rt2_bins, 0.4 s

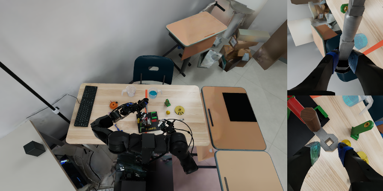R 255 -139 122, 80 31 -51, 59 -57 58, 26. L 347 8 230, 50 -72 -48, -22 43 -88, 14. Camera -172 31 1268, 50 0 -87, 3 -100 2

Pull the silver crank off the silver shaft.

0 132 106 100 149 159 86 255 128 128 128 128 128 128 255
